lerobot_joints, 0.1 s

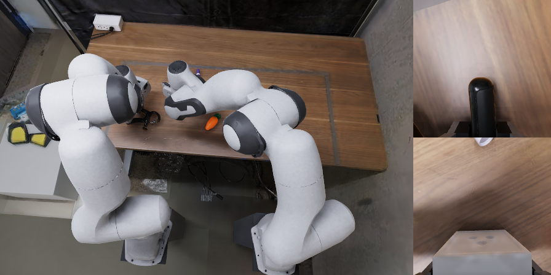R joints 27 47 12 -97 -14 141 117, 524 156 31, -2 -2 -100, -43 -90 3, 52. L joints 12 29 1 -133 -2 162 -10, 495 365 29, -1 -1 -100, 94 -35 0, 19. Camera -21 23 1046, 36 2 -93, 7 -100 1
{"right_j1.pos": 27.1, "right_j2.pos": 47.2, "right_j3.pos": 11.8, "right_j4.pos": -96.7, "right_j5.pos": -14.5, "right_j6.pos": 140.7, "right_j7.pos": 116.9, "right_grip.pos": 67, "left_j1.pos": 12.3, "left_j2.pos": 29.1, "left_j3.pos": 0.8, "left_j4.pos": -133.1, "left_j5.pos": -2.0, "left_j6.pos": 161.6, "left_j7.pos": -9.9, "left_grip.pos": 25}

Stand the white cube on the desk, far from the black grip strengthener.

{"right_j1.pos": 26.9, "right_j2.pos": 47.3, "right_j3.pos": 11.9, "right_j4.pos": -97.2, "right_j5.pos": -14.4, "right_j6.pos": 143.1, "right_j7.pos": 116.8, "right_grip.pos": 15, "left_j1.pos": 11.6, "left_j2.pos": 31.9, "left_j3.pos": 1.2, "left_j4.pos": -131.0, "left_j5.pos": -1.8, "left_j6.pos": 162.6, "left_j7.pos": -10.7, "left_grip.pos": 0}
